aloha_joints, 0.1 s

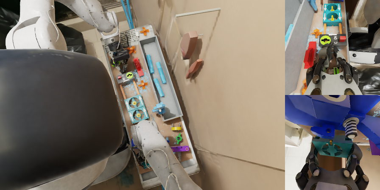R joints 3 -79 -47 -106 -11 13 79, 222 -186 31, -2 -53 -85, 100 1 -3, 98. L joints 70 -15 -21 -89 83 -30 45, 200 262 45, 7 -87 -49, -100 -8 0, 0. Camera 216 -62 1056, 5 18 -98, 97 -25 0
[1.224, -0.262, -0.371, -1.553, 1.455, -0.515, 0.783, 0.00, 0.059, -1.386, -0.818, -1.855, -0.188, 0.225, 1.386, 0.81]

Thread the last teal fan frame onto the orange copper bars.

[1.224, -0.262, -0.371, -1.553, 1.455, -0.515, 0.783, 0.00, 0.104, -1.285, -0.832, -1.919, -0.208, 0.197, 1.290, 0.48]
